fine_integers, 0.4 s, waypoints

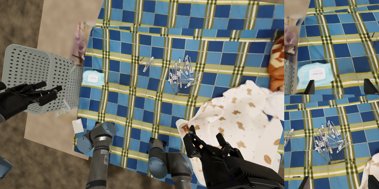R 370 -318 438, 51 -2 -86, -3 -100 0, 88. L 383 312 426, 49 -1 -87, -2 -100 0, 78. Camera 465 -113 781, -7 11 -99, 23 -97 -12
36977,-31768,43793,30229,-425,8214,8760,38308,31208,42589,30355,-258,7909,7774

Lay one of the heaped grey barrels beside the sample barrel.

36977,-31768,43793,30229,-425,8214,8760,46557,21180,32331,29547,-6863,4581,3069
